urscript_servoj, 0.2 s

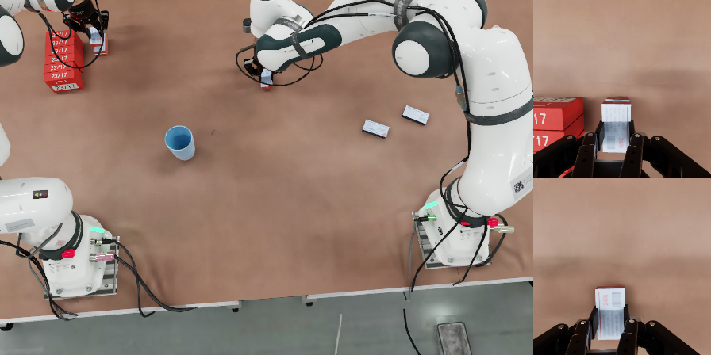R joints 31 46 15 -92 -11 136 47, 483 -39 25, -3 3 -100, 6 -100 -3, 35. L joints 1 37 -5 -100 8 136 -11, 666 503 63, 0 3 -100, 6 -100 -3, 35. Camera -277 4 1184, 34 -2 -94, -8 -100 -1
servoj([0.5375, 0.7952, 0.2631, -1.6045, -0.1928, 2.3732, 0.8203]) # right
rq_move(156) # right
servoj([0.0190, 0.6405, -0.0910, -1.7390, 0.1428, 2.3668, -0.2005]) # left
rq_move(155) # left

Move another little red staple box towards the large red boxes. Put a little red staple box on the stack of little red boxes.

servoj([0.5763, 0.8036, 0.2298, -1.5794, -0.2253, 2.3552, 0.8665]) # right
rq_move(255) # right
servoj([0.0510, 0.6560, -0.1107, -1.7442, 0.1142, 2.3866, -0.1553]) # left
rq_move(254) # left
